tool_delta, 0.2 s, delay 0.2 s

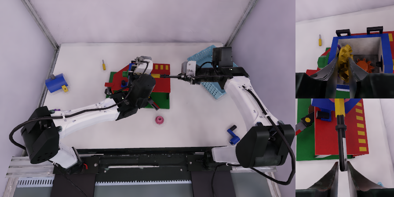R 154 614 437, -84 45 31, 7 -47 88, 13. L -52 593 440, -12 15 98, 97 23 8, 14. Camera 837, 1 88 47, 100 -1 0

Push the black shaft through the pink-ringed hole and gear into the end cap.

R509502511499500499487 L500501501499500500486
